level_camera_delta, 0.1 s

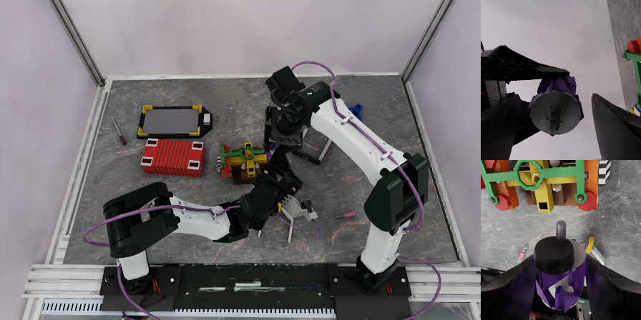R 70 765 484, -24 93 29, 97 25 -2, 47. L 74 766 452, 51 10 85, -27 96 5, 71. Camera 956, -3 86 50, 100 3 0

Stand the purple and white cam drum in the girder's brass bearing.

R500500500500500500489 L502500500499501500501
